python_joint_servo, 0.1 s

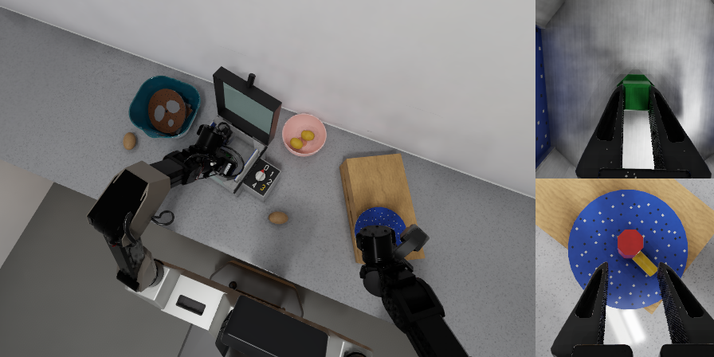R joints 35 94 -70 35 -39 51, 333 -236 204, 58 -26 -77, -40 -91 0, 41. L joints -10 110 -61 6 -3 1, 410 268 79, 49 -9 -87, -21 -98 -1, 20. Camera 204 38 907, 22 9 -97, 38 -92 0
right.servo_j([0.608, 1.641, -1.224, 0.620, -0.688, 0.884])
right.gripper.move(0.041)
left.servo_j([-0.172, 1.917, -1.066, 0.097, -0.054, 0.013])
left.gripper.move(0.020)

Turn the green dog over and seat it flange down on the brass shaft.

right.gripper.move(0.042)
left.servo_j([-0.173, 1.929, -1.067, 0.099, -0.053, 0.015])
left.gripper.move(0.014)
